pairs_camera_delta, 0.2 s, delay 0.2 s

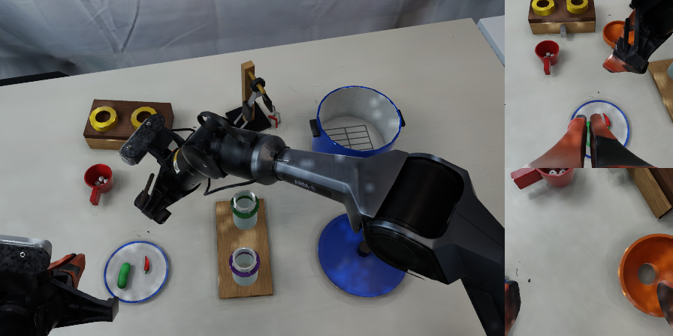R -139 24 755, -41 24 88, 53 -72 44, 99. L -224 122 565, 10 -32 94, 99 12 -7, 0. Camera 743, 0 -52 -86

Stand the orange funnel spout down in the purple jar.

R: position x=+15 y=-28 z=+21 rotation rx=-0.1 ry=+2.0 rz=+3.0 grip=+1 | L: rotation rx=+0.0 ry=+0.0 rz=-0.1
